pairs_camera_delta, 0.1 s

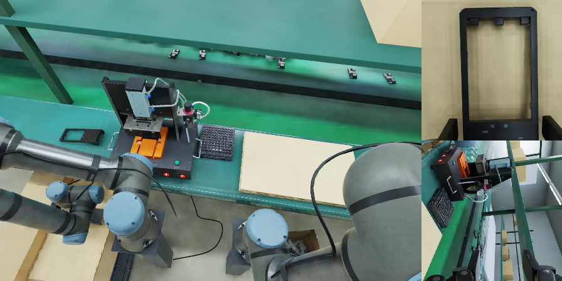R 472 101 629, -78 -46 42, -1 -67 -74, 48. L -590 365 1158, -3 56 83, 11 -82 56, 87. Camera 930, 3 -56 -83

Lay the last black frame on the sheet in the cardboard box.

R: position x=+0 y=+0 z=+0 rotation rx=-0.1 ry=+0.0 rz=+0.0 grip=+1 | L: position x=+0 y=-14 z=-23 rotation rx=-0.1 ry=+0.1 rz=+0.0 grip=+1
